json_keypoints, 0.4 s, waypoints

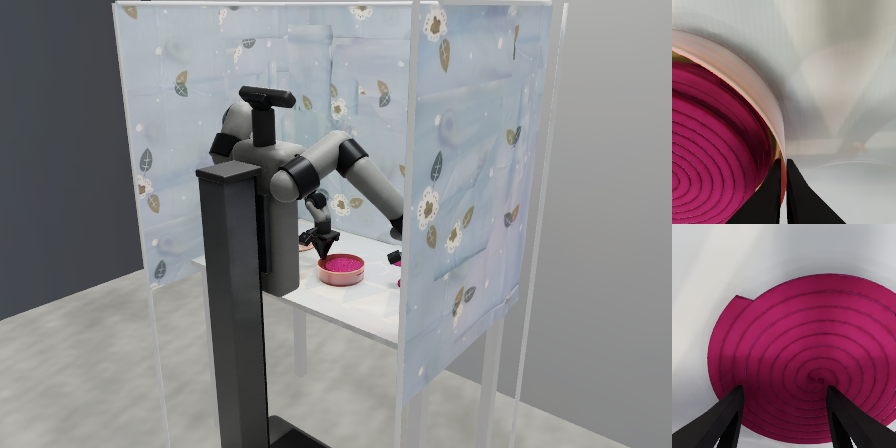R 437 -224 16, -1 1 -100, 76 65 0, 51. L 329 97 57, 1 -1 -100, 1 100 -1, 3. Camera -1073 -1116 852, 72 60 -34, 64 -77 0
{"right": {"points": [437.7, -224.5, 136.2, 410.0, -246.8, 16.2, 464.1, -200.6, 16.2]}, "left": {"points": [328.7, 97.9, 177.2, 329.5, 108.6, 57.1, 329.2, 85.5, 57.3]}}

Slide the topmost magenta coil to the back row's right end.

{"right": {"points": [437.6, -232.6, 135.4, 410.8, -256.8, 15.4, 464.6, -209.1, 15.3]}, "left": {"points": [327.3, 95.8, 177.3, 328.0, 104.6, 57.2, 327.7, 84.6, 57.4]}}
